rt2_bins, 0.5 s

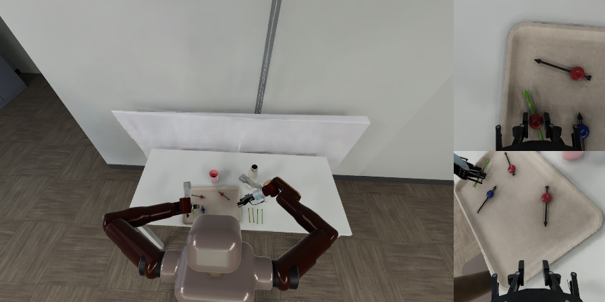R 419 -94 85, 2 61 -79, 83 -46 -33, 28. L 385 218 24, 36 7 -93, 18 -98 0, 24. Camera -118 -35 1232, 63 4 -77, 7 -100 1

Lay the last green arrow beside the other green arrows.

0 119 145 125 136 120 71 145 146 77 145 128 127 104 220
